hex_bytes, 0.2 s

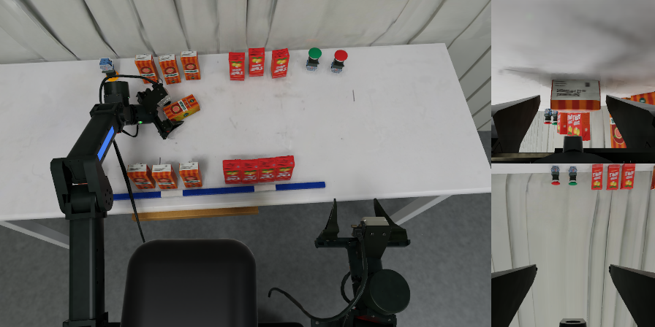R 217 666 196, -1 8 100, -100 0 -1, 79. L -221 907 557, 68 61 42, -54 1 84, 82. Camera 927, 0 92 39, 100 0 0

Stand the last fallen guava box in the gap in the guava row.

8008008008008008000CD8007FD8087F67FF81080F
